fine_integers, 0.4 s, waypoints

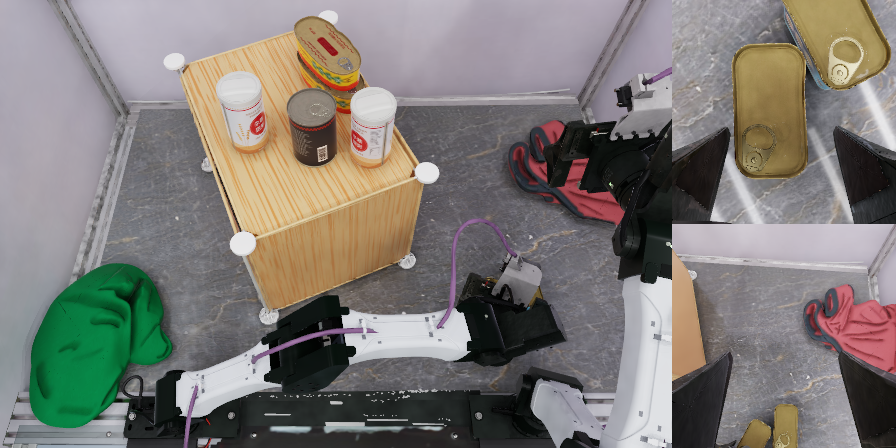R 308 -330 374, 96 11 -27, 11 -99 -1, 84. L 177 -258 50, 69 -30 -66, -41 -91 -1, 84. Camera -156 1 961, 50 3 -86, 1 -100 -3
30820,-32958,37363,-24479,-1237,-18450,8388,17655,-25804,4961,26585,-5771,12184,8400

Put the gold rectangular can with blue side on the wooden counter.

30810,-32979,37339,-24485,-1145,-18461,8400,19091,-25832,2833,26699,-5516,12205,8032
